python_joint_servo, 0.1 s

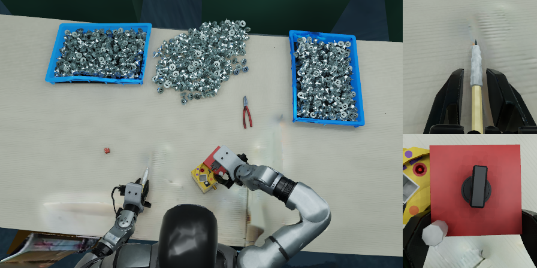R joints -95 -69 81 -19 100 46 -8, 281 -74 111, 33 38 -86, 77 -64 1, 72. L joints 15 54 -21 -20 -42 -5 17, 233 190 11, 87 -15 -46, -16 -99 0, 22. Camera 42 -8 1158, 31 1 -95, 7 -100 1
right.servo_j([-1.659, -1.205, 1.410, -0.340, 1.745, 0.805, -0.141])
right.gripper.move(0.072)
left.servo_j([0.264, 0.938, -0.367, -0.350, -0.740, -0.080, 0.299])
left.gripper.move(0.022)

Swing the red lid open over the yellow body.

right.gripper.move(0.031)
left.servo_j([0.276, 0.942, -0.365, -0.352, -0.734, -0.084, 0.301])
left.gripper.move(0.024)
